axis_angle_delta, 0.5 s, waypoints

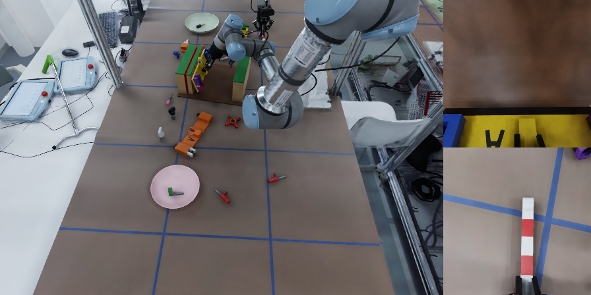R 186 -488 23, -5 27 -96, 98 18 0, 14. L 513 -41 106, 47 -9 -88, 17 99 0, 21. Camera 377 1112 1026, 3 -58 -82, -100 -4 0

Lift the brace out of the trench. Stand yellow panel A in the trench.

right position: 0.0 0.0 0.0; gripper: 0.0
left position: -0.1 0.0 -0.9; rotation: 0.62 0.36 0.70 0.1; gripper: 0.0
